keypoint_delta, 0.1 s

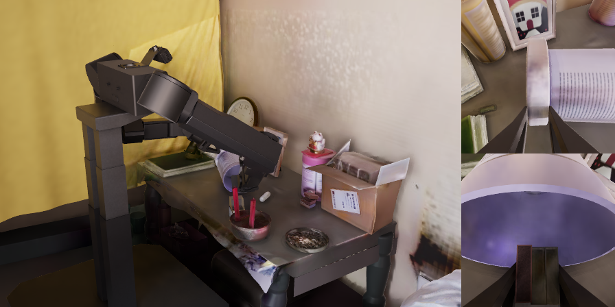R 42 830 1896, -14 52 84, 98 -1 17, 38. L -58 745 2083, 75 64 15, 19 0 -98, 24. Camera 870, 0 34 94, 100 0 0

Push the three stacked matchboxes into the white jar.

R495499526503498501494498499 L500500500496500523505500477
